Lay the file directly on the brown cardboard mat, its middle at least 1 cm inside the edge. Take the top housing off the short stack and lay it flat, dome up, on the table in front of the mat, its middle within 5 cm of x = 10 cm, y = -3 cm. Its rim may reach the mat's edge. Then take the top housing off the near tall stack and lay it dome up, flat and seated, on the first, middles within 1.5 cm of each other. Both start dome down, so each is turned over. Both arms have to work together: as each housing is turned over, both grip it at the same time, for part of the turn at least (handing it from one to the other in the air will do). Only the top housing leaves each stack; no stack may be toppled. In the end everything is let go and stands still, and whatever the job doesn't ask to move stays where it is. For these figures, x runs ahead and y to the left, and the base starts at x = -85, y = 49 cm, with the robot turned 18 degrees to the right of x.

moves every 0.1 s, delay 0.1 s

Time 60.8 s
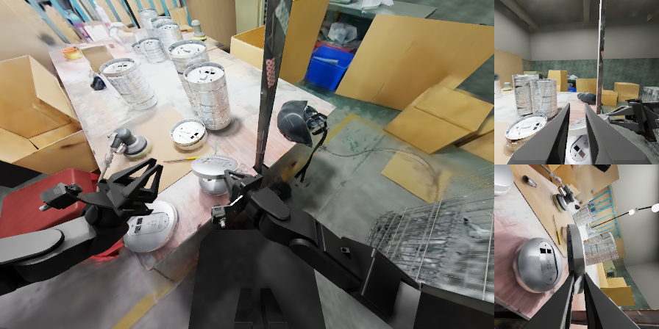C559 R483585296433515573520409537014e583604234 L450561291561471573577500436023e366525234

R497514500513498487490
R498513501512498487490
R498510500508499491490
R499509500506499494490
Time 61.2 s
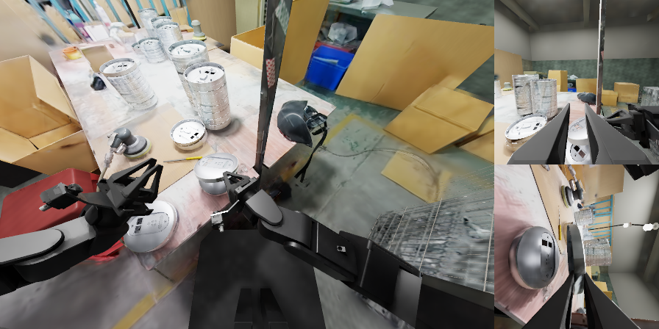C559 R482589296434513574504402521014e586603240 L450561291561471573577500436023e366525234

R500510499506499494490
R501512500507499492490
R500511500507499493490
R500508500505500495490
